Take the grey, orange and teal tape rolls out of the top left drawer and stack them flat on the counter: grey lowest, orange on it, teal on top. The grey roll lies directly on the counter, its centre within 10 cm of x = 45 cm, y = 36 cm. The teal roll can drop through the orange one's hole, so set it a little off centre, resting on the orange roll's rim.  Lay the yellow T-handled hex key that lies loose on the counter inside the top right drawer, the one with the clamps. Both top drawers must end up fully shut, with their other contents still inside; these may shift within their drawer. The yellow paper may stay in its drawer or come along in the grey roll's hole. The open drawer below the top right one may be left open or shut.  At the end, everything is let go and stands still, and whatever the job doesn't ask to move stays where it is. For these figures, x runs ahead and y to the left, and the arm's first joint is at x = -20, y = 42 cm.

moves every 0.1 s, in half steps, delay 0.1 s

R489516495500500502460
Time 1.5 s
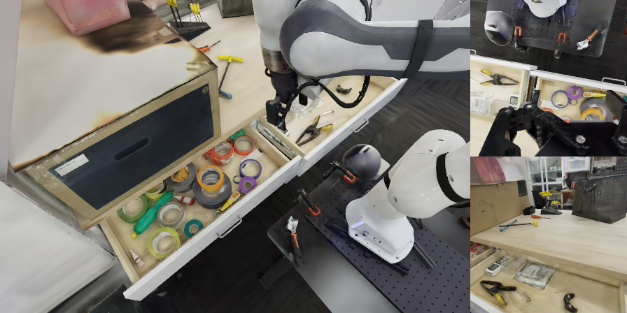C558 R539623355527596495436514424088e628554306

R477534489502502502460
R460554483502504504460
R448570476501506506469
R443578473501506508479
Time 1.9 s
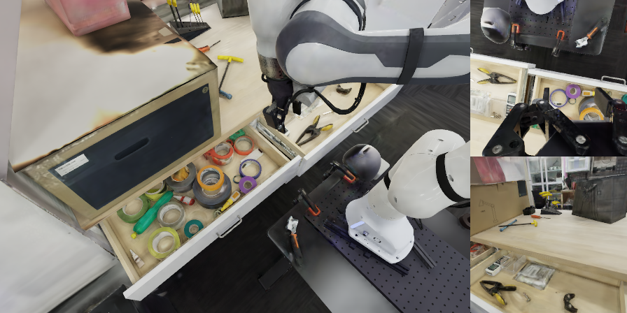C558 R536627354525597496436514424060e627554306

R441580471501506508489
R441578471501508508500
R443576471501508508500
R443576473501508508500
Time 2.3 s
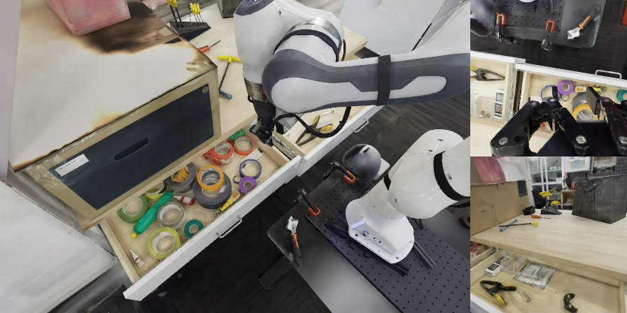C558 R528639351522597496434512426044e623553309

R443576473501508508500
R441576473501508508500
R441576471501508508500
R441576471501508508500
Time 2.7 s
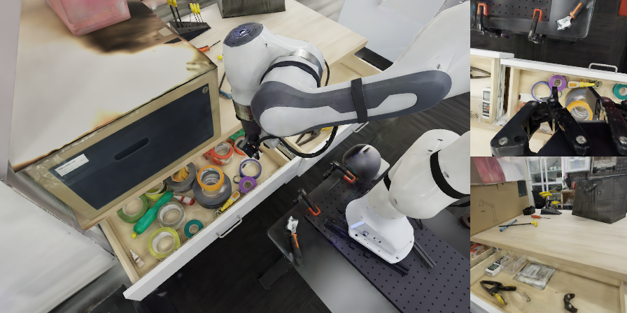C558 R520651347518598497432510427044e617552312

R441576471501508508500
R441576471501508506500
R441578473501508506500
R440578475501506506500
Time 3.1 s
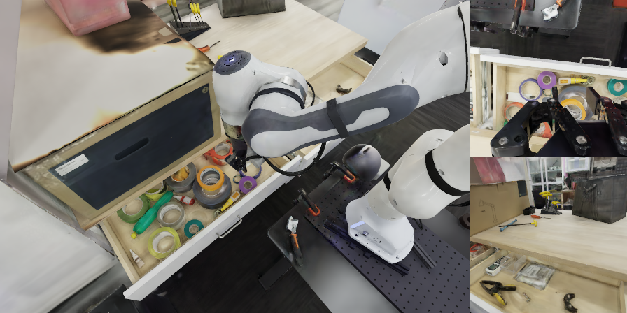C558 R512662343514599497430508429044e611552317

R440578477503506506500
R440578479503506506500
R440578479503506506500
R440578477503506506500
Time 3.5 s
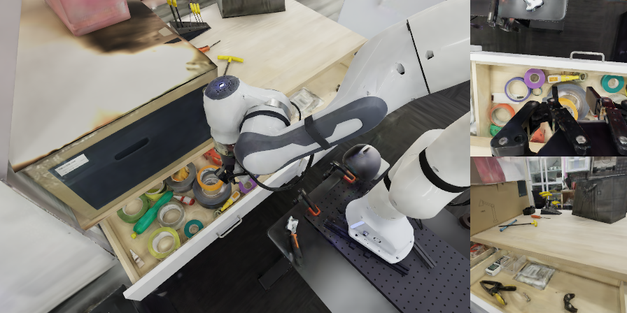C558 R504673340511599497428506431044e602553323

R438578477503506506500
R434576476501506506500
R430574476501506508500
R428574476501506508500
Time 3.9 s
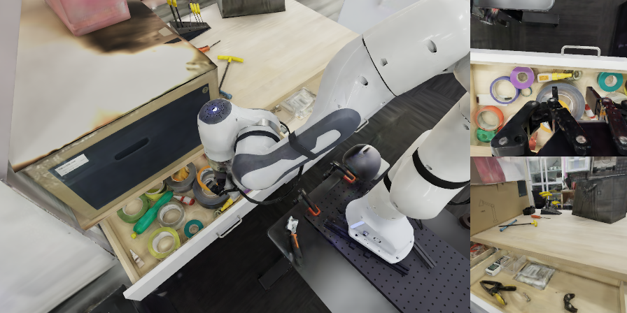C558 R497685336507600499427505432044e592556330

R426576475501506508500
R426576475501506506500
R426578477501506506500
R432580480499506506500
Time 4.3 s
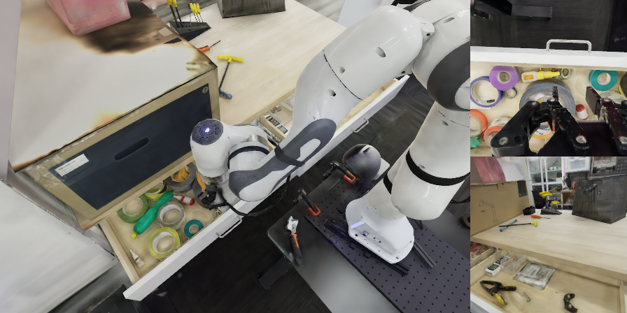C558 R489696332504600499425502433044e582560337

R438582483499506506500
R451582486502506504500
R461582489502506504500
R473580491
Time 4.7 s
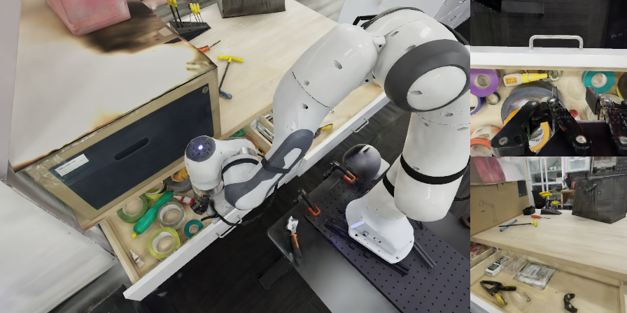C558 R483708329502600499424500435044e572567341

R481578494
R491564489
R500550484
R507528475
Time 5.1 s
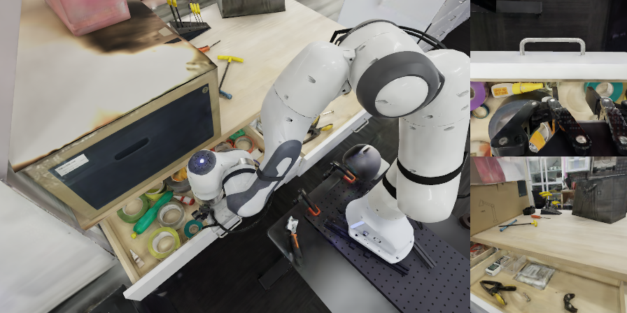C558 R483719327501600498423500436044e565573343

R516512470
R527504459
R536502450
R547502443
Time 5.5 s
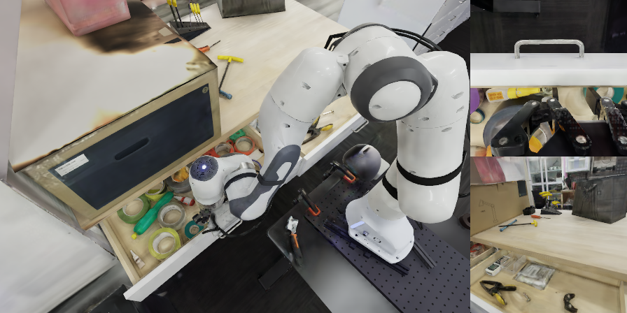C558 R483722325500600499423499436044e563574342

R553500440
R557496438
R557494442
R547492457
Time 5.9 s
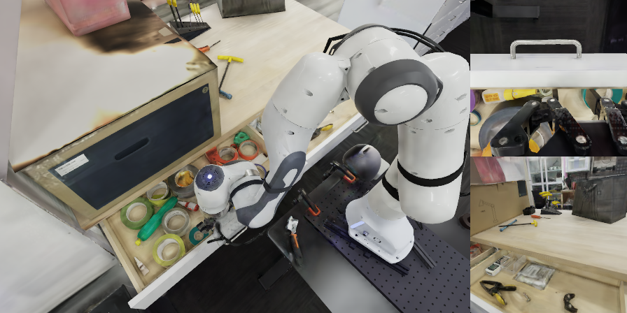C558 R487723318500600498423499436044e563573339

R543490463
R538488470
R533488476
R526486483
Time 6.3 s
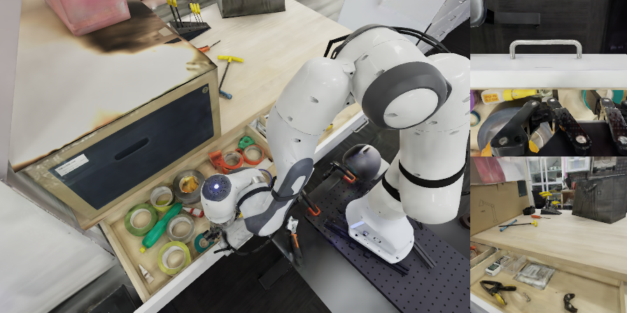C558 R492723312501600498423500436044e564572337

R524486485
R524486485
R526486485
R528486481
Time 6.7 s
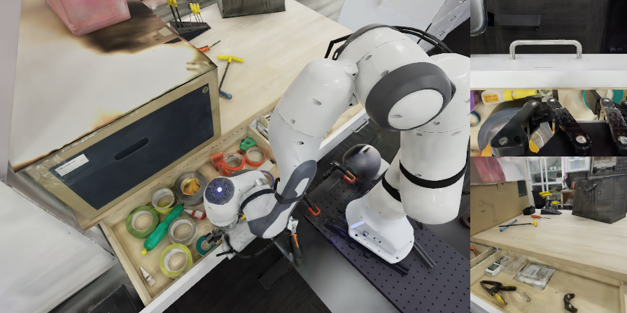C558 R494723311501600498423500436044e565571336

R528488481
R526488483
R522488486
R519488490
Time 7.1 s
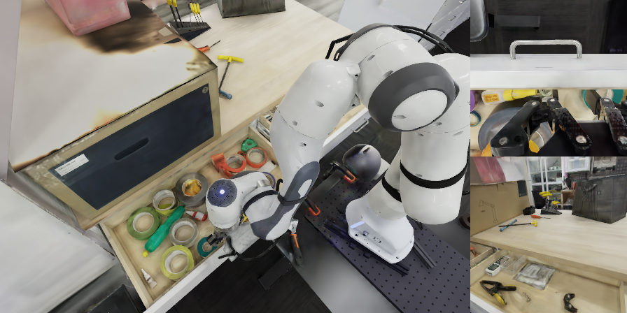C558 R495723309501600498423500436044e565571335

R517488492
R515488496
R511492495
R508494497
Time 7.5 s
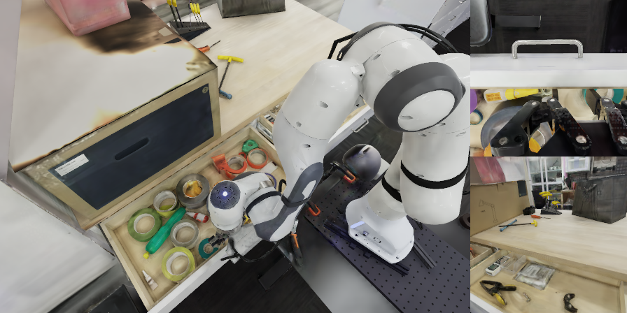C558 R497722308500600499423500436044e566570334

R504496498
hold
hold
hold
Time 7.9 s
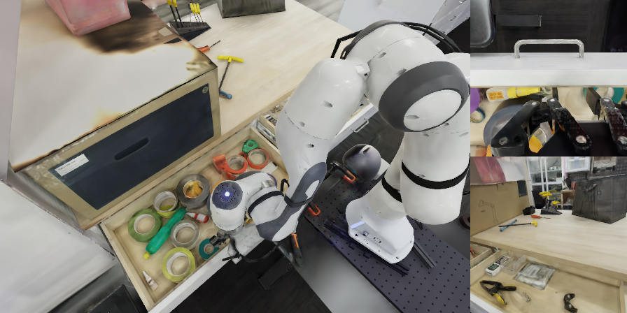C558 R497721308500600500423500436044e567569334

R500502496
R498484504
R493466511
R482462534502502500508
R471460559504506500508
R464470586508506501506
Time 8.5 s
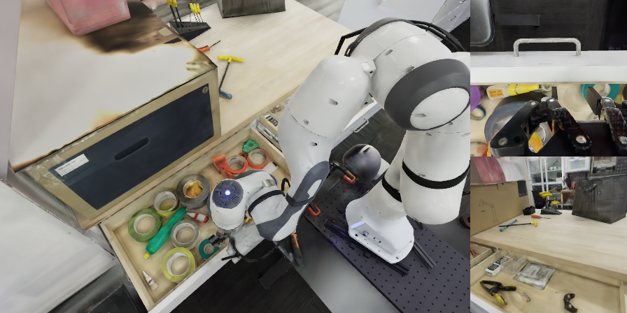C558 R496718309499600500422499437049e569568334

R458480600508508503500
R451488609508508503500
R445492610510506503500
R441494612510506503500
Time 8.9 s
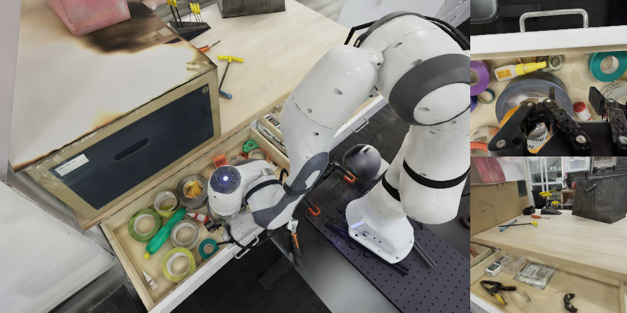C558 R493715320496600504419499442052e571566335

R439498612510506503500
R439500610510506503500
R439504612510506501500
R439508610508506501500
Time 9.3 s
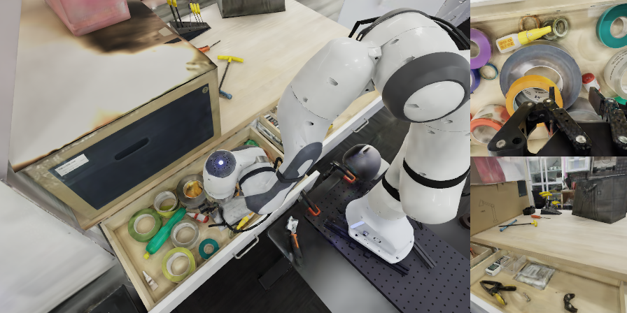C558 R487713333493599508416499445052e571567337

R439512612508508501500
R441520610508506501500
R444526606508504499500
R452526583506502499500
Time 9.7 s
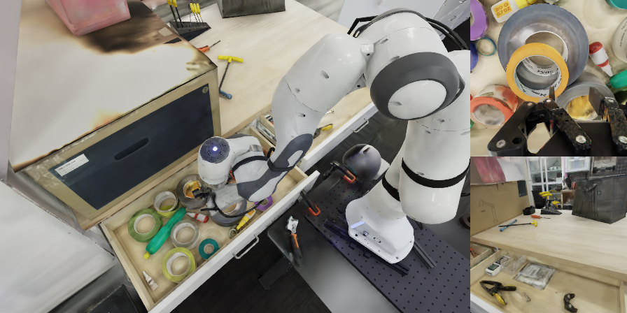C558 R481713346491599512414498450052e569568339

R458536572
R463542562
R465544558
R465544556
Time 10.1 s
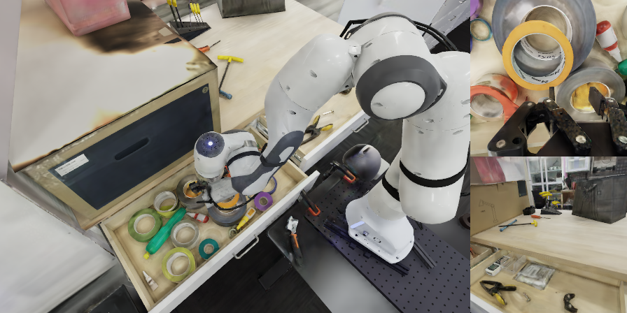C558 R478715353491599514413499451052e566571342

R466542552
R468538549
R471534545
R471532543
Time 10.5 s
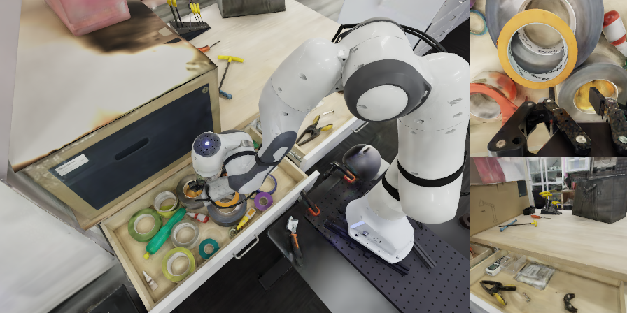C558 R477719355492599514412500452052e564574343

R471530543
R471530543
R473530543
R473528541
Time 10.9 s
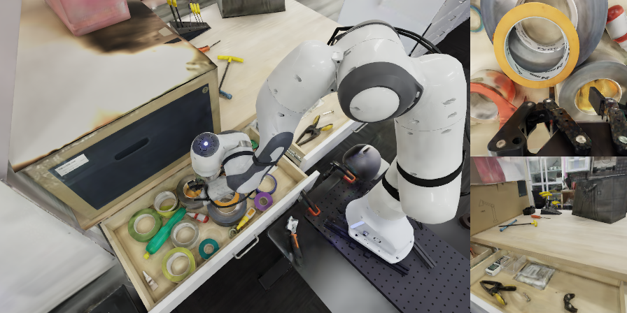C558 R476721357492599514412500452052e562576344

R475524539
R476520535
R478518536
R478516534
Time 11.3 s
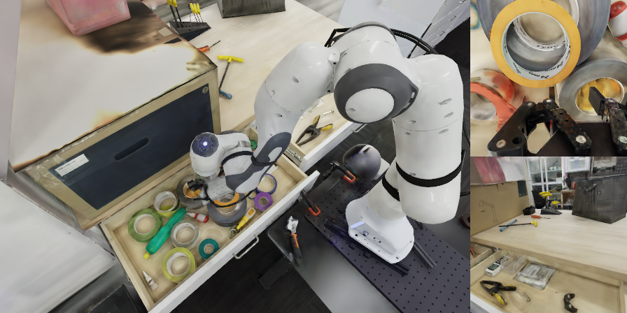C558 R475723358492599514413500452052e561577345

R480516530
R486512520
R491508509
hold
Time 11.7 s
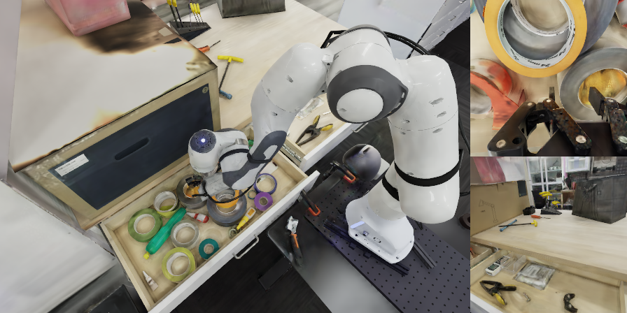C558 R473725362492599514413500450052e559580347

R500496496
R503494494
R503494494
R505494494
R504494496
R504494496
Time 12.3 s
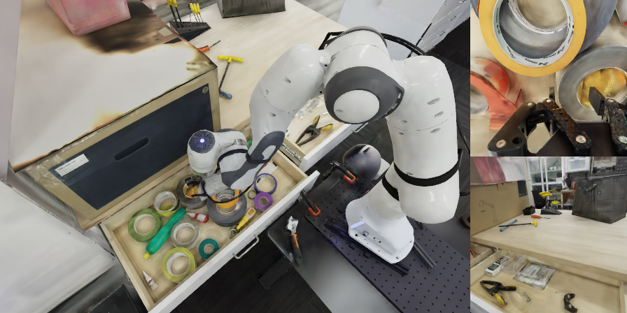C558 R472725362491599514414500450052e559580347

R504494498
R504494498
R504494498
R506494501
R506496499
R508498499
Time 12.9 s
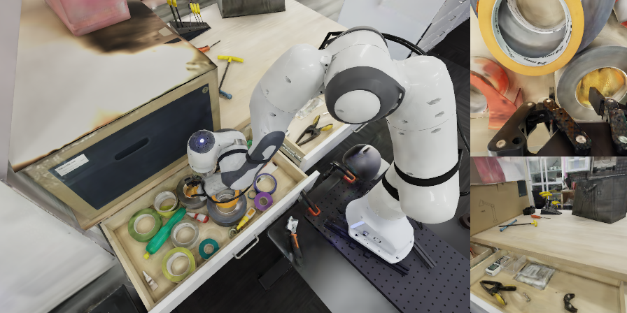C558 R472725362491599514414500449052e559580347

R508500499
R506500499
R504500500
hold
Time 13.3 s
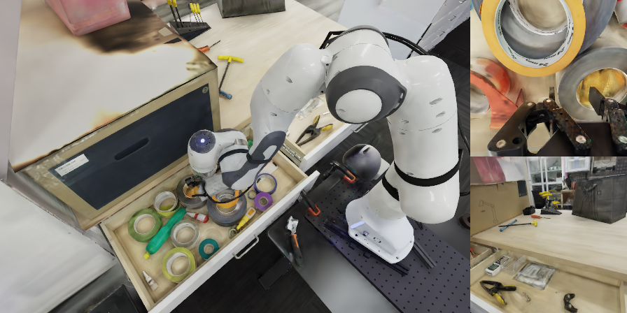C558 R472725362491599514414500449052e559580347

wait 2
R500508502
R500516502
R500526504
R498532504
R494538503
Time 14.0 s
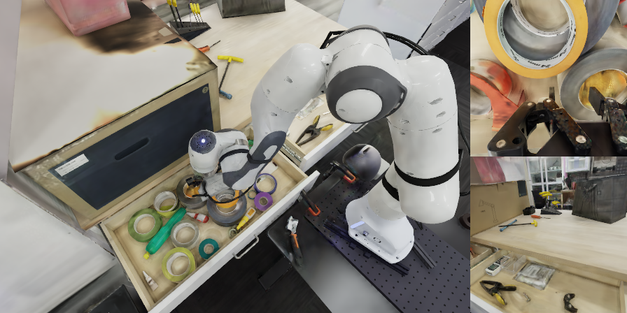C558 R473725362492599514413500450052e559580347

R490544503
R486538502
R482530502
R481524504
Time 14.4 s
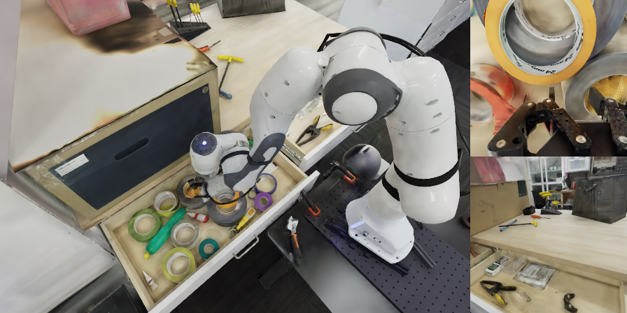C558 R475728362493599514413501451052e558581347

R479522504
R481518504
R484514502
R490508503
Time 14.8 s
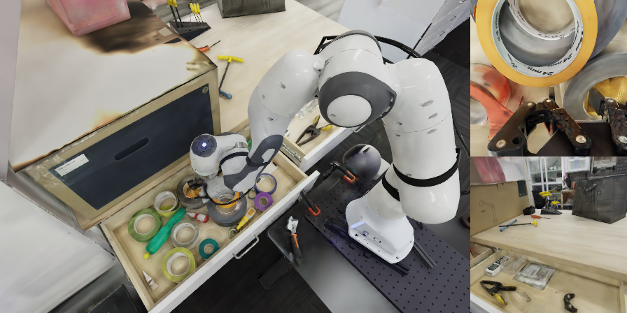C558 R474730362492599514413500450052e557583347

R494502501
R498498500500502500460
R500498500500502500460
R502498498500502500460
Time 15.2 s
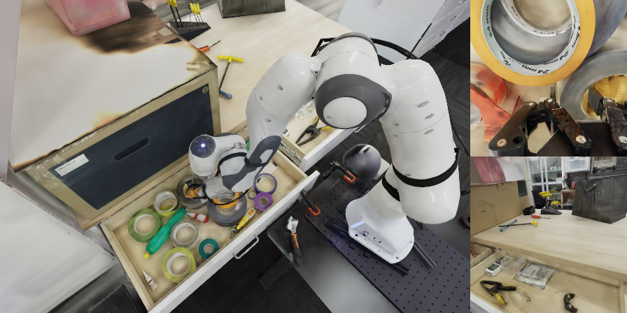C558 R472731362492599514413500450044e556584347

R504498500500500500461
R504498498500500500469
R504498498500500500469
R504498498500500500469
